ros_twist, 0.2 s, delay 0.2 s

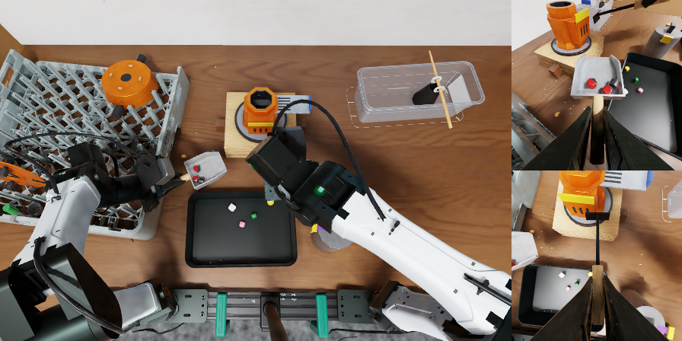R 272 -22 180, 48 7 -88, 12 -99 -1, 14. L 274 217 121, 35 -76 -55, -91 -42 0, 14. Camera 64 35 789, 33 1 -94, 1 -100 0

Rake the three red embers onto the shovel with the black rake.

right_twist: {linear: {x: 0.084, y: -0.105, z: 0.136}, angular: {x: -0.04, y: 0.28, z: -0.18}}
right_gripper: {position: 0.000}
left_twist: {linear: {x: 0.000, y: 0.000, z: 0.000}, angular: {x: 0.00, y: 0.00, z: 0.00}}
left_gripper: {position: 0.000}
